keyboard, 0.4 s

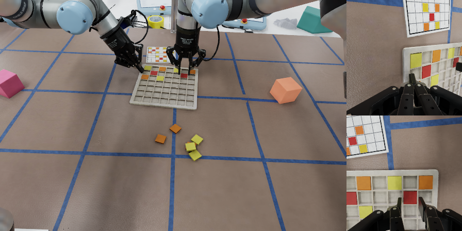R 57 470 641, 0 100 0, 99 0 -10, 32. L -105 479 659, 54 84 -5, 83 -55 -9, 0. Camera 500, 3 75 67, 100 -3 0

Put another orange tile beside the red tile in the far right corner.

R> a24 r7 s90 e4
